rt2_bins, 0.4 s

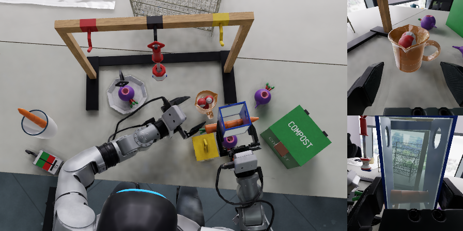R 276 -167 167, 93 32 18, 30 -95 11, 60. L 330 -79 33, 59 -77 -24, -80 -60 -3, 79. Camera 86 -43 927, 24 2 -97, 10 -100 0

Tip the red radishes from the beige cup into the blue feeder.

0 128 128 128 128 128 128 195 136 117 126 131 122 131 1
